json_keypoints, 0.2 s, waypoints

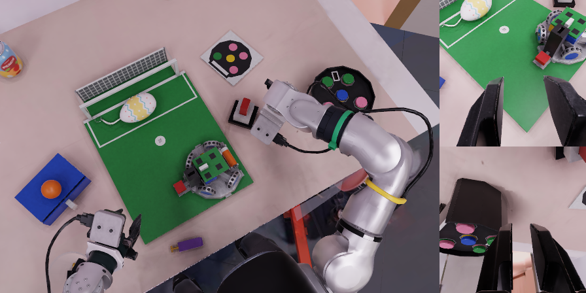R 325 -276 142, 21 -37 -91, 92 40 5, 16. L 278 127 164, 56 -59 -58, -72 -69 1, 34. Camera 93 36 915, 27 -17 -95, -52 -85 0
{"right": {"points": [299.8, -231.7, 251.0, 308.4, -283.0, 141.4, 341.4, -268.7, 143.2]}, "left": {"points": [211.5, 198.4, 234.0, 258.7, 108.5, 164.4, 298.1, 146.1, 164.0]}}

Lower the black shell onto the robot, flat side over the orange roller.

{"right": {"points": [297.7, -265.4, 237.9, 312.5, -324.5, 132.9, 344.7, -306.3, 133.7]}, "left": {"points": [211.6, 198.5, 233.9, 259.5, 109.3, 164.4, 297.5, 145.5, 163.9]}}
